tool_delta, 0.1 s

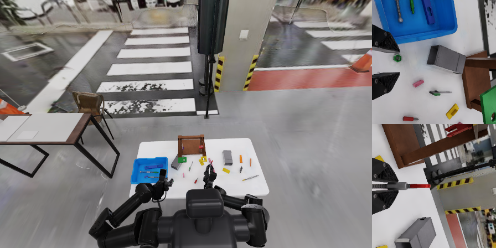R 171 1255 579, 19 32 93, 94 21 -26, 13. L -171 1196 444, 17 79 59, 97 -4 -22, 32. Camera 1376, -2 76 65, 100 3 0

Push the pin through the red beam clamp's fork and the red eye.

R506478515507509493487 L495531521496506503499
